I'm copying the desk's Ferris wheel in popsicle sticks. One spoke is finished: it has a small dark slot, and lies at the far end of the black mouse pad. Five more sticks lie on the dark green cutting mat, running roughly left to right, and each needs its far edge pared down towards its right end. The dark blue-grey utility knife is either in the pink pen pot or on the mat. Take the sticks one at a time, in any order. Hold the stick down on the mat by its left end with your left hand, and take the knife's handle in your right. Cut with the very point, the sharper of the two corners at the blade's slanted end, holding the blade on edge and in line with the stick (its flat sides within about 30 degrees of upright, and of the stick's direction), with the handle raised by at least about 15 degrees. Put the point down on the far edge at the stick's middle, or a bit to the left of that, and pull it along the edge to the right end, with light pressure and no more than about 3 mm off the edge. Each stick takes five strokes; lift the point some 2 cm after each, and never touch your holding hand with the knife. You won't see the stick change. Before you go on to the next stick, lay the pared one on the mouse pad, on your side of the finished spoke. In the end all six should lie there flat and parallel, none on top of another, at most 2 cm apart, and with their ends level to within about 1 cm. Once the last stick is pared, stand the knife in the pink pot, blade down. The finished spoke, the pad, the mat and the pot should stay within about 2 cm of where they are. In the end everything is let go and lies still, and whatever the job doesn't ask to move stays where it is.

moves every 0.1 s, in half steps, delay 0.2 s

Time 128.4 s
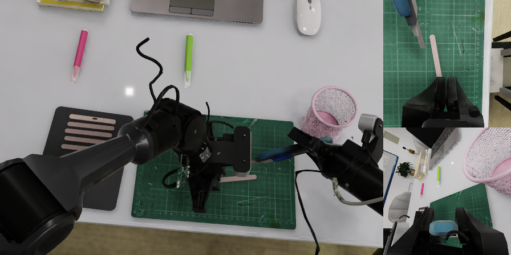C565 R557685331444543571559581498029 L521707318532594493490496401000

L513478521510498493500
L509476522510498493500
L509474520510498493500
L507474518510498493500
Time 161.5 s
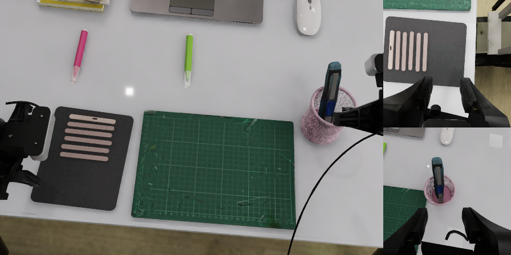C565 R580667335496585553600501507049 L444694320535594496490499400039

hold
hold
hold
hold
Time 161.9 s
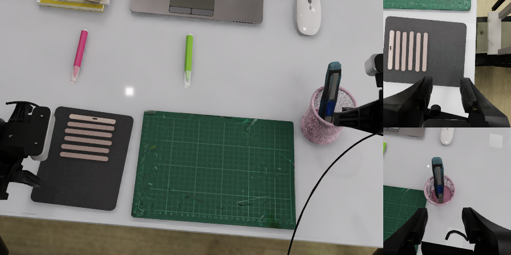C565 R580667335496585553600501507049 L444694319535594496490499400039

hold
hold
hold
hold
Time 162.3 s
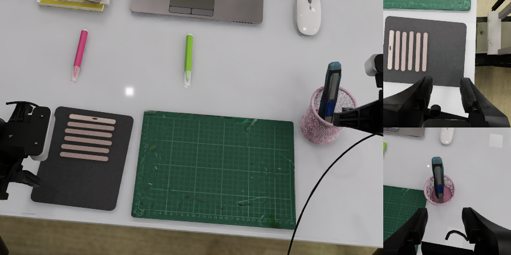C565 R580667335496585553600501507049 L444694319535594496490499400039

done
